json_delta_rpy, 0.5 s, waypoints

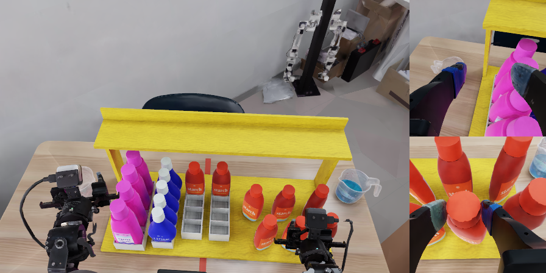R 300 -259 169, 87 -1 -49, -1 -100 1, 34. L 322 280 312, 93 18 -31, 19 -98 1, 47. Camera -79 -25 940, 65 4 -76, 5 -100 0

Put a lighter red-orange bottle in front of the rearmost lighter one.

{"right": {"position": {"x": 2.0, "y": 0.6, "z": 30.4}, "rotation": {"roll": 0.2, "pitch": 0.2, "yaw": 0.7}, "grip": 0.00}, "left": {"position": {"x": 0.0, "y": 0.0, "z": 0.2}, "rotation": {"roll": 0.0, "pitch": 0.0, "yaw": -0.1}, "grip": 0.53}}
